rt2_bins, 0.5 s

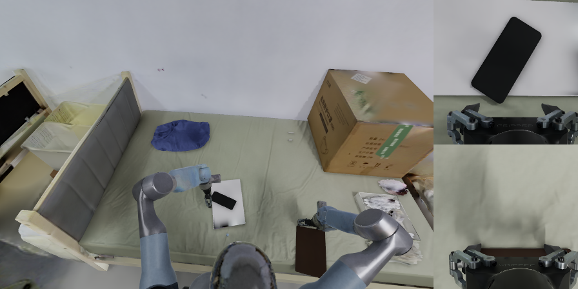R 472 -458 0, 21 -2 -98, -10 -99 0, 103. L 566 124 41, 2 -14 -99, -99 -16 0, 103. Camera -59 55 1233, 68 4 -74, 9 -100 2

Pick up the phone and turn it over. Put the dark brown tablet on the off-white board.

0 133 127 149 128 129 128 0 128 128 128 128 128 128 0
